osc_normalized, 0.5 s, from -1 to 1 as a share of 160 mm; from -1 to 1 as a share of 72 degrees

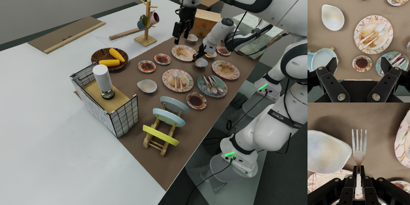R 561 61 79, 29 -4 -96, 21 98 3, 10. L 574 353 340, -8 2 -100, 1 -100 -2, 88. Camera 263 988 723, 31 -50 -81, -74 -66 11

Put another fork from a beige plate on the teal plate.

[-0.693, 0.316, 0.001, -0.001, 0.000, -0.234, 1.00, 0.000, 0.000, 0.000, 0.000, 0.000, 0.000, -1.00]
